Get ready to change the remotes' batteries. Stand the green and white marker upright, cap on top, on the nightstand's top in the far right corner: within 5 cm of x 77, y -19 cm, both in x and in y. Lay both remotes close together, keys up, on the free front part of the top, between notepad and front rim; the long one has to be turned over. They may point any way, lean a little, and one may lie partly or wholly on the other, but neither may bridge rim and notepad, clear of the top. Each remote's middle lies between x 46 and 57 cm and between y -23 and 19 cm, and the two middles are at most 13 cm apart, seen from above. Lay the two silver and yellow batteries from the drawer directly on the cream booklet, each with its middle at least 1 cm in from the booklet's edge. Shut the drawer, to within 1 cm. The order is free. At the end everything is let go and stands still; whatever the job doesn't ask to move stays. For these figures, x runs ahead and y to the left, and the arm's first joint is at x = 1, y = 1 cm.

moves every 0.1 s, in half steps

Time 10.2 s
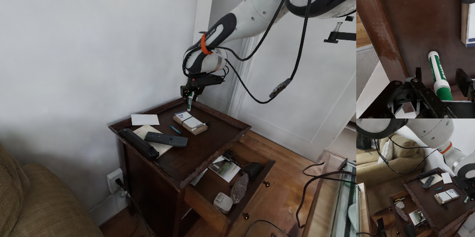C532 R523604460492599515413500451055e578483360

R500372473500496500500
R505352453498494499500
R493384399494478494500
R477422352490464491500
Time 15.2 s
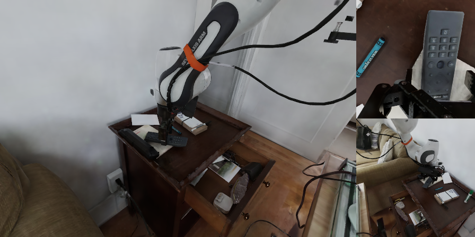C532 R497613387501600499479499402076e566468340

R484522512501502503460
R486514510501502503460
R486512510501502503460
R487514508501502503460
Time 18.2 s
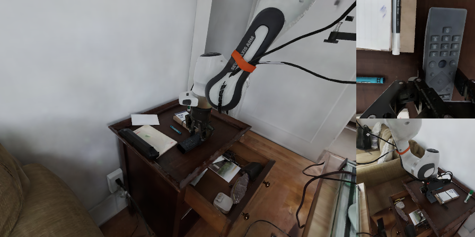C532 R528616392500600500567500426046e584461350

R498502506
R498502506
R498502506
R498502506
R499502504
R499502504
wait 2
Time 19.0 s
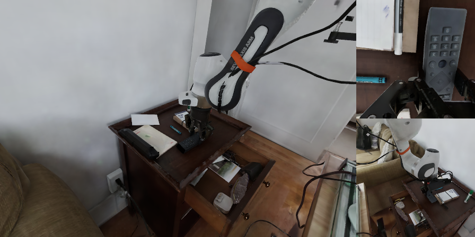C532 R528616392500600500567500426046e583461349

R499502502498498499522
R499502502498498499522
R500502500498498499522
R503500499498500499516
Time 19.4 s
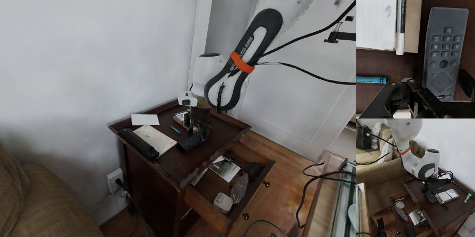C532 R527617393500600500568500426060e583462350

R503456497498500499508
R503412497
R511392472497500501494
R522384444494500500494
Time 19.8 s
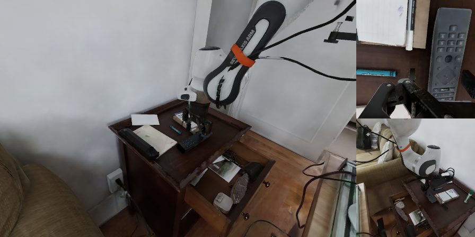C532 R525610394498600502568503427065e585458348

R543412392489498501482
R559442355487498502489
R569468331486498504478
R569480325487498506488
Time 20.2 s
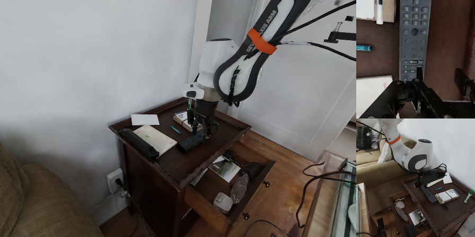C532 R528604380497600498569501427050e589450342

R571484327489498509478
R569484331491498510487
R568486341491500508477
R568490350494500506486
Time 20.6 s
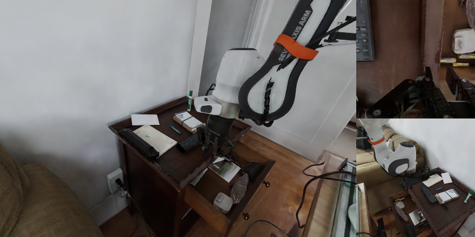C532 R535606353491599491570500429024e591445337

R561508377497500503485
R554524400499502502492
R543550432503504497500
R532572454504504495500
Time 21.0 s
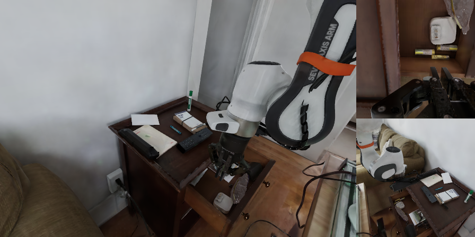C532 R541610339490599490572501430012e586446334

R523590468504504493500
R519598475504506493500
R518596478505506491500
R517592480508506490500
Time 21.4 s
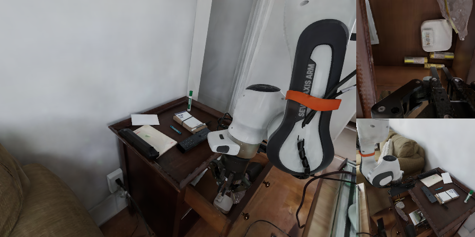C532 R544623335493599493572500430012e572456334

R518576476508506490500
R521562475507506492500
R524540472504506495500
R530522472503506497500
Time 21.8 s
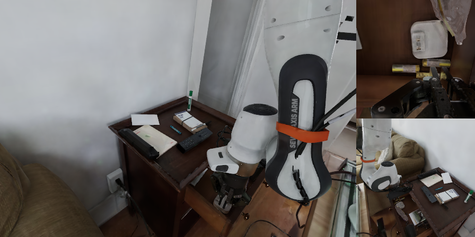C532 R547632331496600496572500431012e561465331

R533508475501506498500
R535500476501506498500
R541494469501506498500
R546490462501506498500
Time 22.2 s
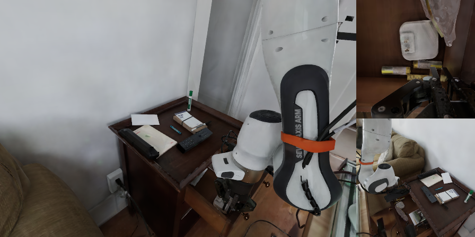C532 R550634328495600496572501431012e559468331

R553490454501506496500
R565490441499506496500
R562492444498506493500
R555492453498506493500
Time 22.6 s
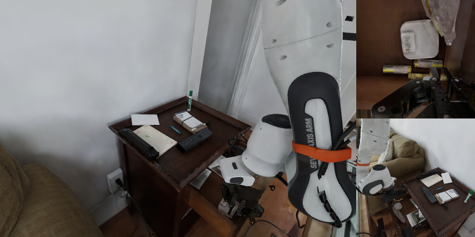C532 R554634324494600497572502430012e557469329

R525494474495504496515
R497494495494504500515
R474496510491504503529
R460498519488504505520
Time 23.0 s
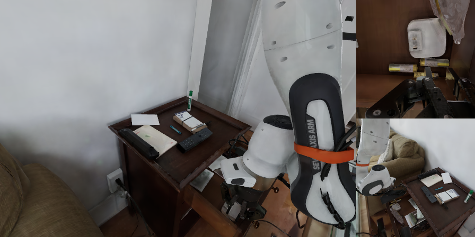C532 R552634324492600497572503431030e557470330

R450498524484504505532
R445500526484504505527
R450502526484504505527
R455504521486502504518
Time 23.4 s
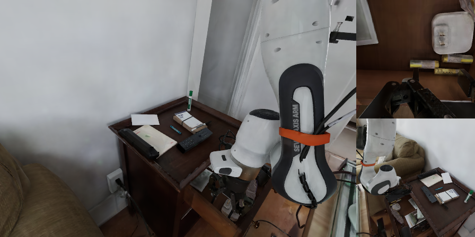C532 R544634329488599492571503430064e562470338

R469514511489502501509
R480524504492502499500
R492520493492500498500
R497514489492500498500
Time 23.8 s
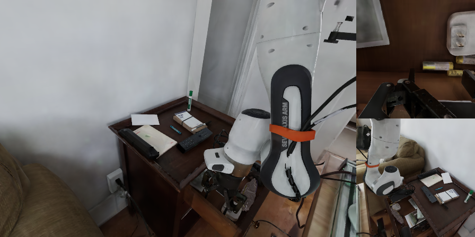C532 R541637332487599490571503430069e564472341

R500506487494500498500
R501500490494500498500
R501496490
R501494490
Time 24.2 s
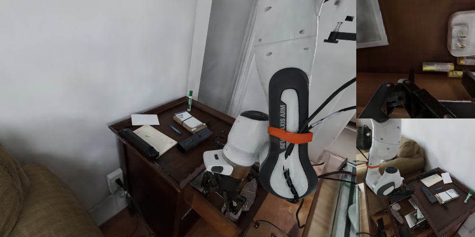C532 R541638332487599490571502430069e563474342

R503494490
R503494490
R504494493
R504494493
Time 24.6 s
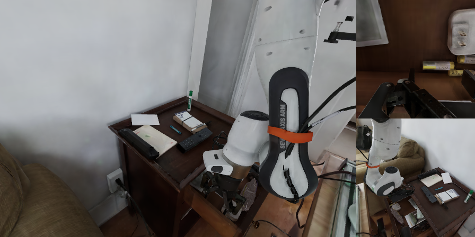C532 R540638331486598489571502430069e564474342

R504494493
R504496493
R506496494
R506496494
R506496494
R506496494
R506496494
R504494495
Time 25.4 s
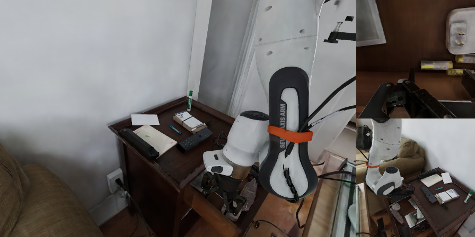C532 R541638331487598488571501430069e564474343

R503494499
R502494501
R500494500
R500494500
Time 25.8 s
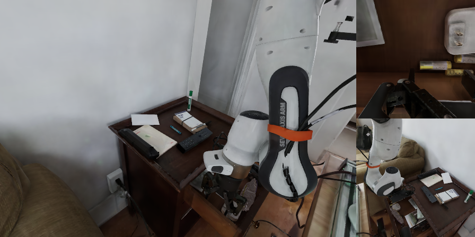C532 R541638330487598487571500430069e565474344

R500494500
R500494500
R500494500
R498504499501502498500
R498514499501506498500
R496524501501506498500
R494532500501508498500
R494542498501508498500
R495546496501508498500
R495546496501508498500
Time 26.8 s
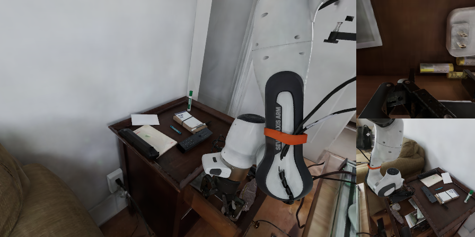C532 R540641330488598487571499429069e564476344

R492546498501508498500
R492536498502506501500
R494526500502506501500
R494516500502506501460
